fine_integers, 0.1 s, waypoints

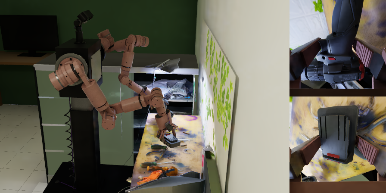R 478 -133 75, 22 26 -94, -75 -58 -34, 69. L 429 229 130, 74 29 -61, -66 11 -74, 62. Camera 508 -1776 931, -10 93 -34, 99 10 0
47803,-13349,7507,-25200,12166,-1186,6865,42860,22883,13005,-16246,15877,-4575,6249

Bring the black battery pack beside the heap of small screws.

46014,-10688,7440,-26322,9070,-579,4030,42796,22839,12960,-16306,15797,-4568,3968
